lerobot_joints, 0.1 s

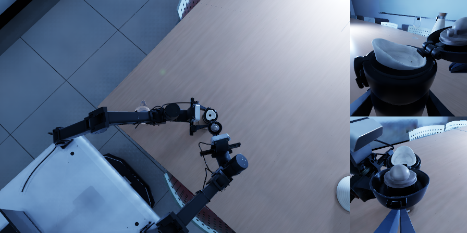R joints -5 113 90 -16 -56 -34, 516 -202 183, 48 79 -38, 85 -53 -2, 0. L joints -36 144 113 25 12 2, 555 -131 149, 67 -73 -10, -74 -68 1, 66. Camera 300 -178 1341, 13 13 -98, 71 -71 0
{"right_j1.pos": -5.3, "right_j2.pos": 113.0, "right_j3.pos": 90.1, "right_j4.pos": -15.5, "right_j5.pos": -55.9, "right_j6.pos": -33.8, "right_grip.pos": 0, "left_j1.pos": -36.5, "left_j2.pos": 143.7, "left_j3.pos": 113.5, "left_j4.pos": 25.2, "left_j5.pos": 12.3, "left_j6.pos": 2.4, "left_grip.pos": 76}

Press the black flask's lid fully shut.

{"right_j1.pos": -4.8, "right_j2.pos": 113.1, "right_j3.pos": 94.7, "right_j4.pos": -18.9, "right_j5.pos": -54.6, "right_j6.pos": -32.2, "right_grip.pos": 0, "left_j1.pos": -36.5, "left_j2.pos": 143.7, "left_j3.pos": 113.5, "left_j4.pos": 25.2, "left_j5.pos": 12.2, "left_j6.pos": 2.3, "left_grip.pos": 57}
